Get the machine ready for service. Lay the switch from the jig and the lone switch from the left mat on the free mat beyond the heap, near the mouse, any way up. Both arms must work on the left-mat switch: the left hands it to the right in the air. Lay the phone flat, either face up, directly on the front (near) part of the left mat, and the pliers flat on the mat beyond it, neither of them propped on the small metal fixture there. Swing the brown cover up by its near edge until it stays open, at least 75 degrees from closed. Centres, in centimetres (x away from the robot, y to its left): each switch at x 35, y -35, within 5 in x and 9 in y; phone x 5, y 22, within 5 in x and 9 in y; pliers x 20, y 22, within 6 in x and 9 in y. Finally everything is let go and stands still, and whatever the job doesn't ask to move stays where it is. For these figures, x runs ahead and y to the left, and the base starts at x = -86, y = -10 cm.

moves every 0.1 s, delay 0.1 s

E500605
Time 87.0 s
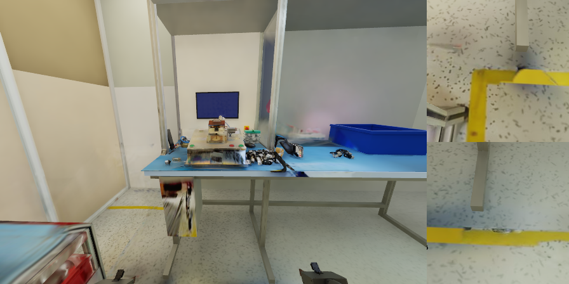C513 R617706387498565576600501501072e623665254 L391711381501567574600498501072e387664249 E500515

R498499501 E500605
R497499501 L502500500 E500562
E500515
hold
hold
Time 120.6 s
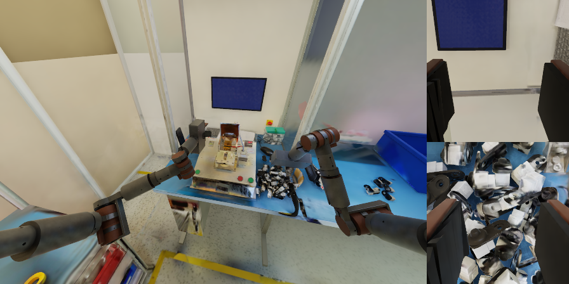C535 R590632389511587549598500478032e616625313 L487594427527510596499600490040e405617323 E500534

L447527526506488501500
L456532530506488501500
L460537535506488500500
L466537535506489500500
L470534534506490500500
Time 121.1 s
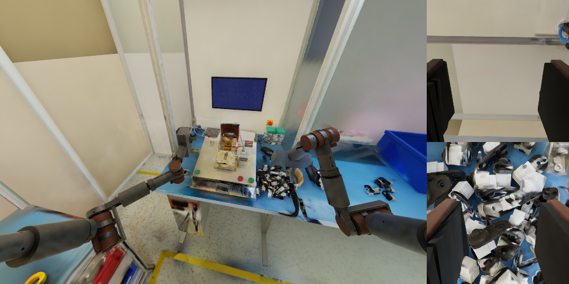C535 R590632389511587549598500478032e616625313 L462610442505498600501600502040e400621319 E500534

L478525526505493500500
L484517518503495501500
L493507509502497501500
L499501503
hold
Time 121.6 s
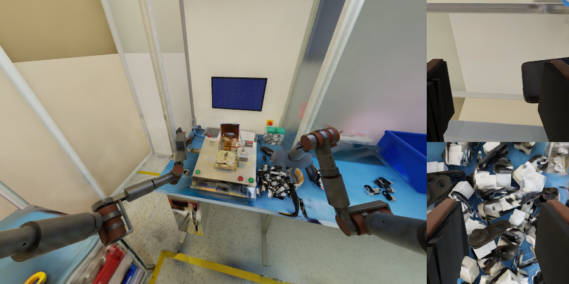C535 R590632389511587549598500478032e616625313 L452621453494492600500600508040e405617323 E500534

hold
hold
L490500495500499500500 B503499494
L479500491500498500500 B505497488
L475502490499497500500 B507496483
L476500490 B509496481
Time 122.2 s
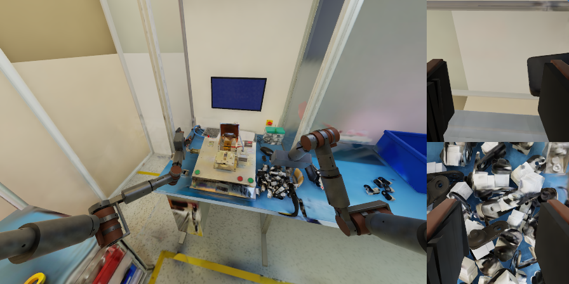C534 R590633390511587549598500478032e616626314 L448620451493492599499600508040e401620322 E500534

L475500489500498499500 B509495479
L474502488500497500500 B510495478
L476501488500497500500 B510495479
L476501488500497500500 B509495479
L476501488 B509495479
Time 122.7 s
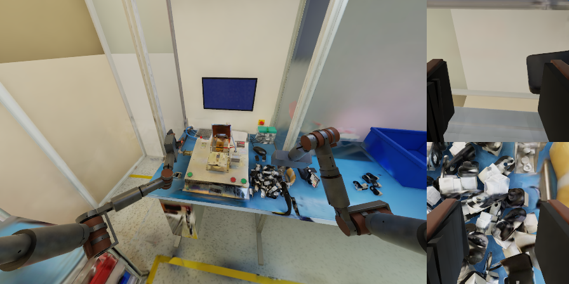C535 R588636388511587549597500478032e614629312 L434623444489492599499600508040e389629316 E500534

L476501488500498500500 B509495479
L476501488500497500500 B509495478
L476501488500497500500 B510495478
L476502487500497500500 B510495478
L477501486499497500500 B510495478
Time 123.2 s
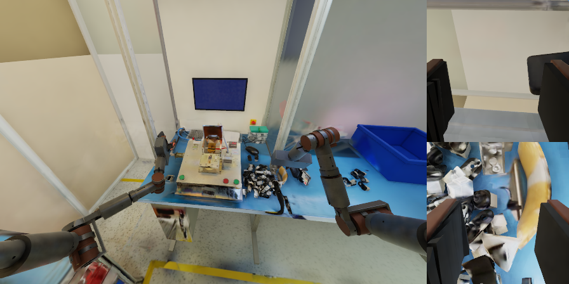C534 R587633386511587549597500477032e613626310 L421621437485491598499600509040e379630309 E500534

L477501487499497500500 B510495478
L478501487 B509495479
L477501486500498500500 B509495479
L476501486500497500500 B509495479
L478501486500497501500 B509495478
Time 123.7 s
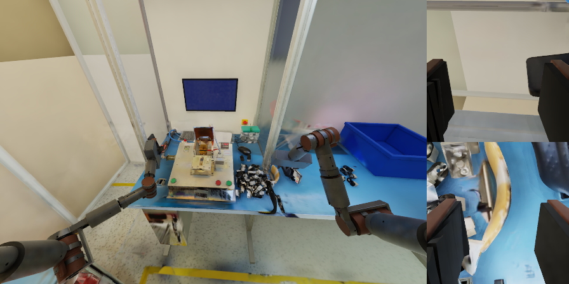C534 R590637388512587549597500477032e615630312 L412624432480492598499600508040e373637305 E500534

L478501485500497501500 B510495478
L478501485500497500500 B510495478
L478501485 B510495478
L478501485500498500500 B510495478
L477501485500497500500e490505483 B509496478
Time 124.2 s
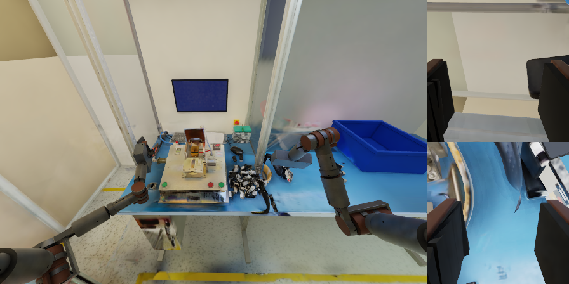C534 R591633387512587549597500477032e617627311 L401621423476491597498600508040e366635297 E500534

L478500485500497500500e491505483 B509496479
L478501484499497500500 B509495479
L479501484499497500500 B510495479
L479501484 B510495479
L479501483500498500500 B510495478
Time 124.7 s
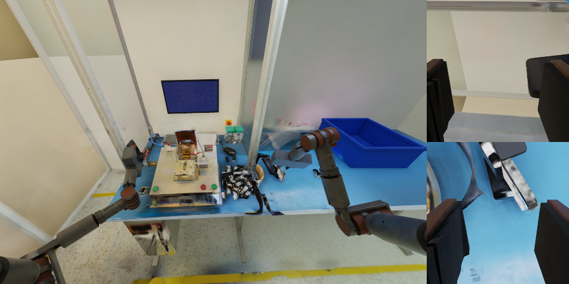C534 R585632391512587549597500477032e610625315 L383619419470492595498600508040e353635293 E500534

L479500483500497501500 B509495478
L480501483500497501500 B509495478
L479501483500497500500 B509495478
L480501483 B510496478
L480500483500498500500 B510496478
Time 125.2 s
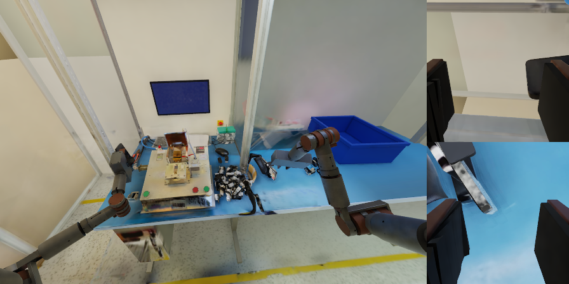C535 R590636386511587549597500478032e616629310 L378623404465492593497600508040e352639278 E500534

L480500482500497500500 B510496479
L480501482500497500500 B510495479
L480501482500497500500 B510495479
L481500482500497500500 B510495478
L482500482500498500500 B510495478
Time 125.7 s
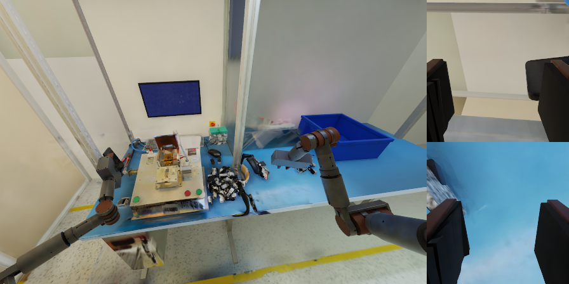C535 R588641390511587549598500478032e614634314 L364629397460492591497600508040e344643272 E500534

L481501481499498500500 B509495478
L481501482499497500500 B509496478
L481500481500497501500 B509496479
L482501481500497501500 B510496479
L482501481 B510495478
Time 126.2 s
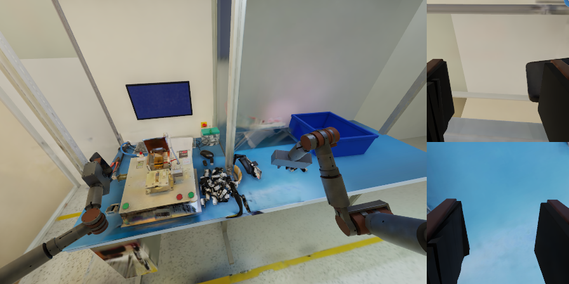C534 R588635389511587549598500478032e615628314 L355622387455492589496600507040e339635262 E500534

L482500480500498500500 B510495478
L482500480500497500500e494497479 B510495478
L483501481500497500500 B510495478
L490501488 B507497484
L497501497 B505498490
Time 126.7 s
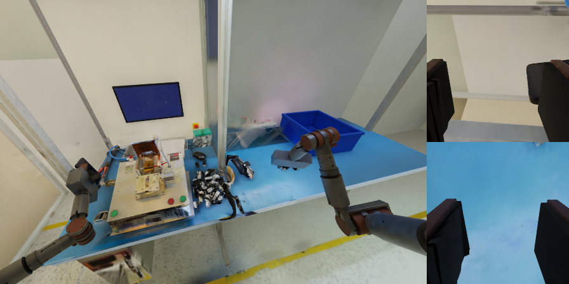C535 R594634387511587549598500478032e619627311 L351622375452491587495600507040e339632250 E500534

B503499494
hold
hold
hold
hold
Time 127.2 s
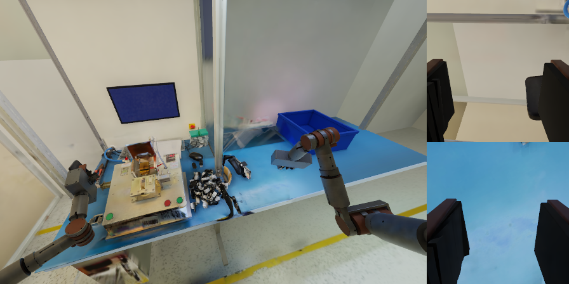C535 R593634387511587549598500478032e619627311 L350622374451491587495600507040e339632250 E500534

hold
L494499504496496496500
L487499509492491492500
L479496517488485485500
L472496522484480480500
L470494524483478479500
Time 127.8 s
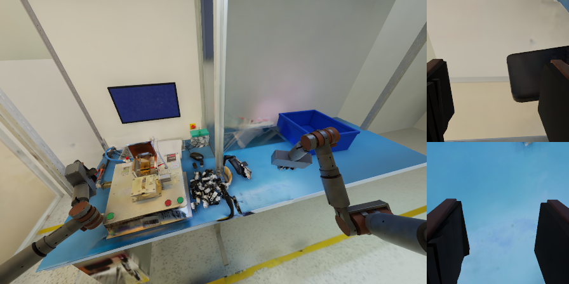C535 R593634387511587549598500478032e619627311 L342623378436514576511599491040e346634263 E500534

L470493527482477478500
L472493527484476479500
L474496525485476481500e533460580
L481501517493470491500
L490505510500464502500
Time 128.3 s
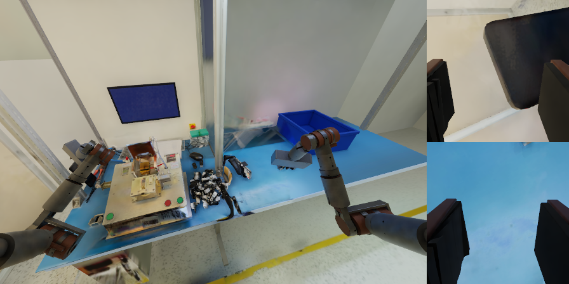C535 R593634387511587549598500478032e619627311 L325622390423557530553582480040e363623305 E500534

L496512508499465505500
L496511507500466505500
L498508505500474504500
L500504504500483503500
L500501503500492501500
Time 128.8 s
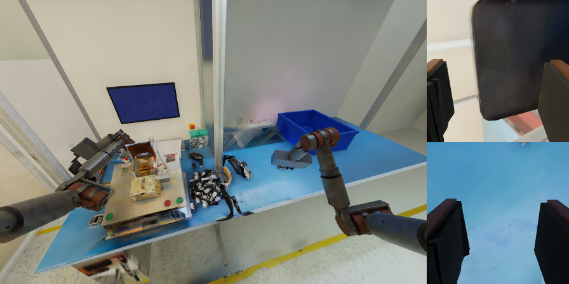C535 R593634387511587549598500478032e619627311 L322630392416551481550586511040e381603328 E500534

L501498501
hold
hold
hold
L494503497
L489507495
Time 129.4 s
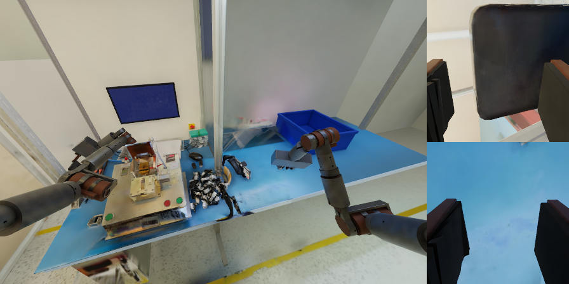C535 R593634387511587549598500478032e619627311 L322630392417551478549586513040e384596332 E500534

L491508495
L495507497
L498506499
L499506499
L507503502501500498500
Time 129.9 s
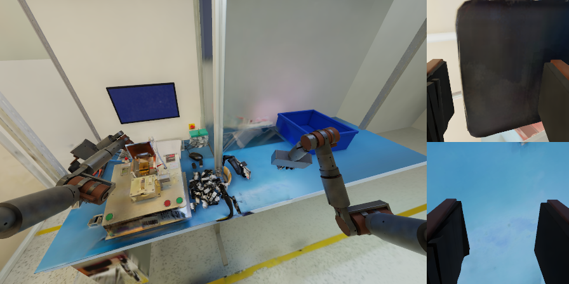C535 R593634387511587549598500478032e619627311 L319633391416550478549586513040e382599330 E500534

L514499504502500496500
L516499504502500495500
L517500505501500494500
L518499505501500494500
L518499505501500494500
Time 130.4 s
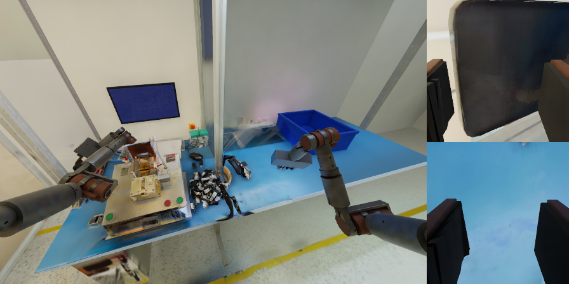C535 R593634387511587549598500478032e619627311 L325632393421557479555582516040e385597332 E500534

L516499504501500494500
L517499505502500494500
L510497503501500497500
L503494501
L500493500
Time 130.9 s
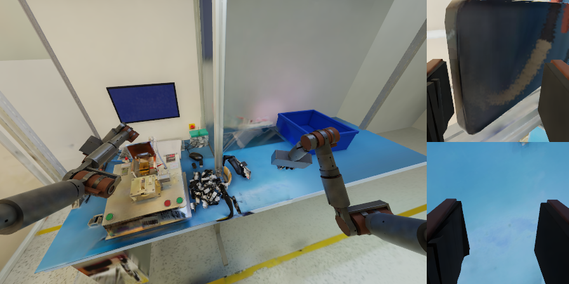C535 R593634387511587549598500478032e619627311 L333632395426564480562577517040e388595333 E500534

L500494500500500501500
L500497500
hold
hold
hold
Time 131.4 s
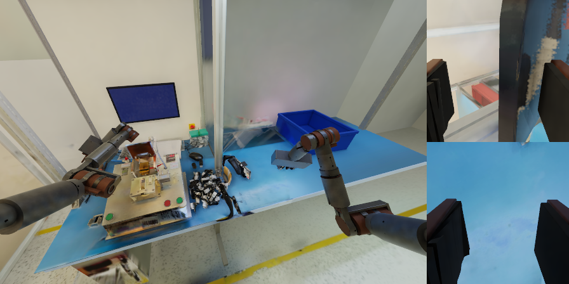C535 R593634387511587549598500478032e619627311 L333631394426564479562577516040e387595333 E500534

L498500500501500495500
L497501500503500489500
L497502500504500485500
L497502500505500483500
L497503500505499483500
L498504500505499483500
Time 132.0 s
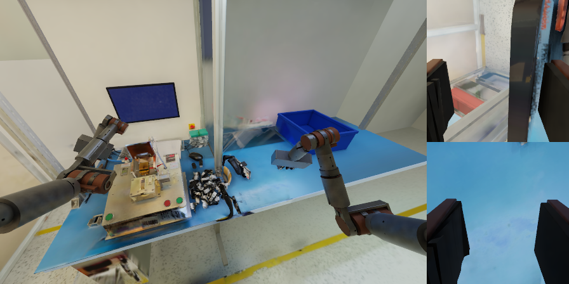C535 R593634387511587549598500478032e619627311 L332632394442580484578560520040e383594332 E500534

L501506501505500482500
L503508501505500482500
L503507501504500485500
L502506500504500487500
L501503500502500493500e490500497
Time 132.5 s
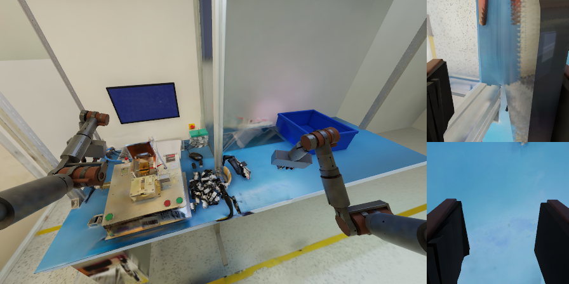C535 R593634387511587549598500478032e619627311 L333636395470595491592531524040e378591332 E500534

Le494500498
hold
hold
hold
L500499500500500500460
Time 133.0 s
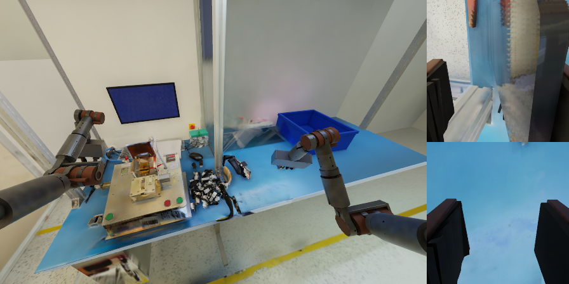C535 R593634387511587549598500478032e619627311 L334636395474596493593527524040e376591331 E500534

L500498500500500500460
L500498500500500500480
L500499500500500499491
L500500500500500500491
L500500500500500500491
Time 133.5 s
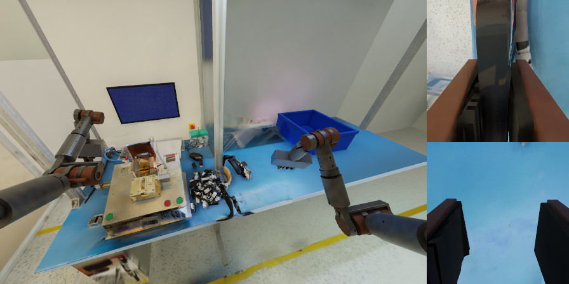C535 R593634387511587549598500478032e619627311 L333635395473596492593528525010e376590332 E500534

hold
hold
L503490501
L506480502
L509479501505504502491
L511482499508508505491
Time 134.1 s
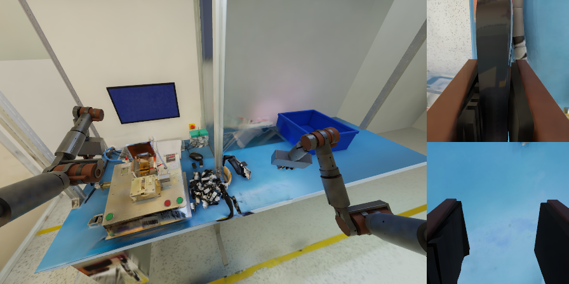C535 R593634387511587549598500478032e619627311 L335630395474596494593527524010e376591331 E500534

L510494496514514509491
L508500496519519512491
L507504494521521513491e495568455
L508504493521521513491e491562449
L508509490519520513491
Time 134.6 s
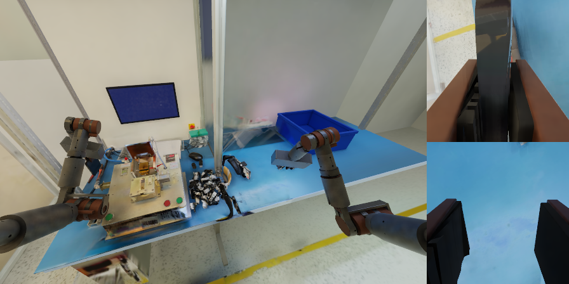C535 R593634387511587549598500478032e619627311 L339626395460585535591540506010e378618315 E500534

L508505491520520513491
L507505491519520513491
L508505490520521513491
L507506489520521513491
L505507488519520513491
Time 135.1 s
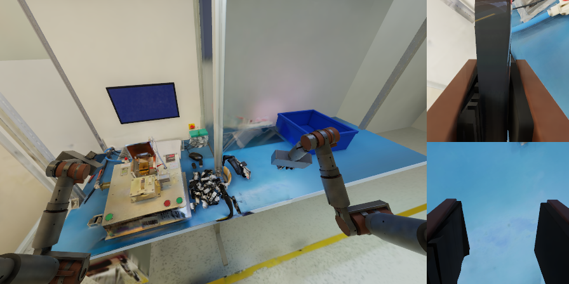C535 R593634387511587549598500478032e619627311 L344625392466550580577563492010e372642279 E500534

L505512474516518518491
L508517462513516523491
L507521456511514525491
L504522454510513525491
L503521452511514526491
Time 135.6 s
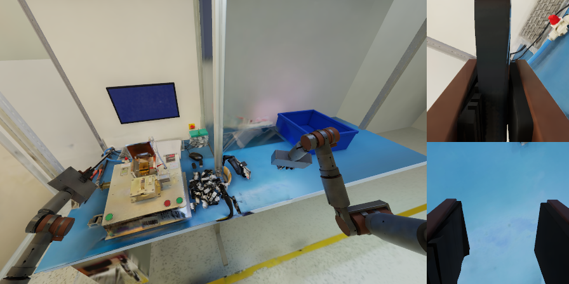C535 R593634387511587549598500478032e619627311 L349630377485513598543590495010e367646233 E500534

L502523452510513525491
L501519447506509517491
L500517444501503509491
L502512439500501507491
L501512437499500505491
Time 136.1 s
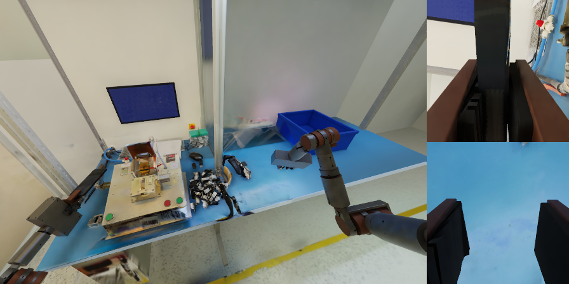C535 R593634387511587549598500478032e619627311 L351638349501497600511599503010e372636202 E500534

L501510436499501504491
L501511438499501504491
L502513438499500505491e538475466
L501517438499500505491e539477472
L500528444498500503491
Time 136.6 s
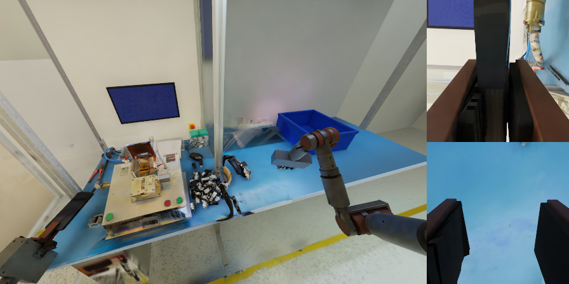C535 R593634387511587549598500478032e619627311 L353642316504496600502600504010e387622180 E500534

L502536448
L502540457
L502540462499501499491e499494495
L502531475e491495497
L501522485
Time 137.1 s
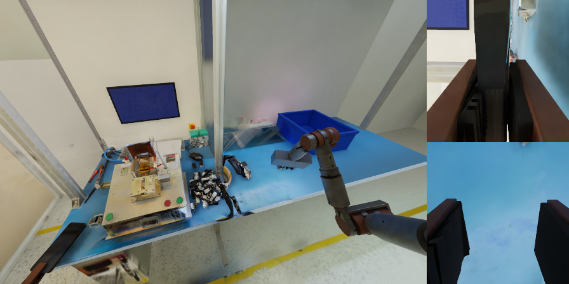C535 R593634387511587549598500478032e619627311 L354661291505498600500600502010e395617174 E500534

L501515493
L500513498
L500507500e493500500
Le494497498
hold
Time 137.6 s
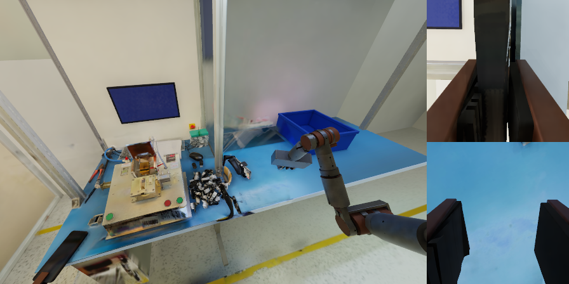C535 R593634387511587549598500478032e619627311 L354668289505499600500600501010e392618175 E500534

hold
hold
L500500500499500500521
L500500500499500500521
L500500500500500500510
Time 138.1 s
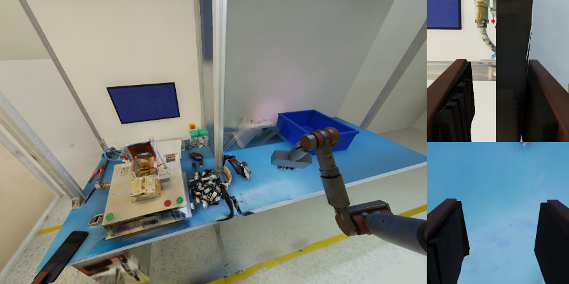C535 R593634387511587549598500478032e619627311 L354668289505499600500600501025e391617174 E500534

hold
hold
hold
L499500490
L499500479
L498501475
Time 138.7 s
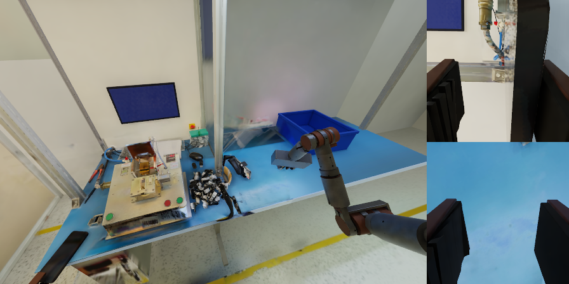C535 R593634387511587549598500478032e619627311 L354667287506498600500600502030e391616173 E500534

L498501475
L499501486e493490494
L500501496e493494496
hold
hold
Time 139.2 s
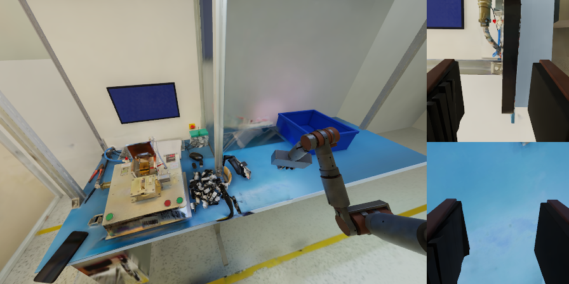C535 R593634387511587549598500478032e619627311 L353667278505499600500600501030e390612171 E500534

hold
L500488503501500500490
L500476506502499500490
L501460513504499500500
L501447519506499500500e501483490
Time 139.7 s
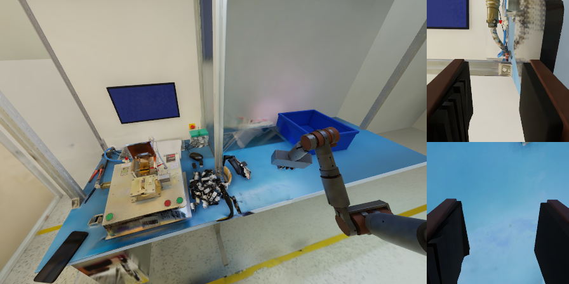C535 R593634387511587549598500478032e619627311 L354658282504496600501600504021e390611170 E500534

L499456538504499495500e490495498
L499470556502499489500
L500477566502500488500
L500483566502501488500
L502486569502502483500
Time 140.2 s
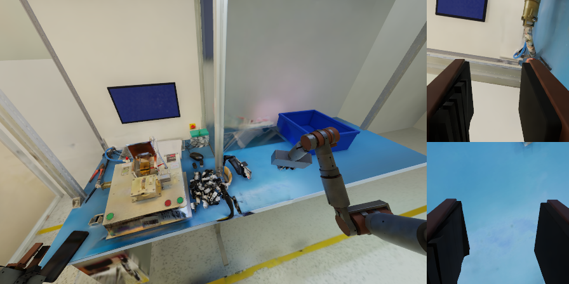C535 R593634387511587549598500478032e619627311 L353644306501492600515599507021e386614173 E500534

L503488570501502479500
L504489571501503479500
L504490571502503479500
L504490570502502478500e487538558
L504489571502502478500e491535563
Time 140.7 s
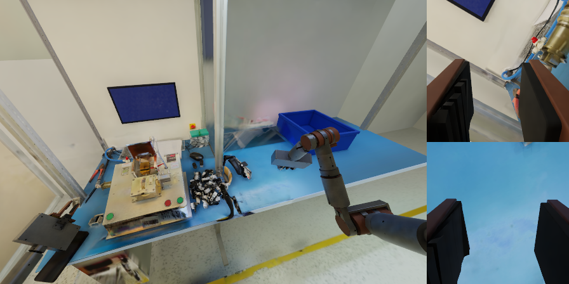C535 R593634387511587549598500478032e619627311 L354639343501490600552585508021e374633196 E500534

L500491564497498479500
L498492556492495479500
L496490550488490477500
L495490548484487476500
L494487547483486475500e529516588
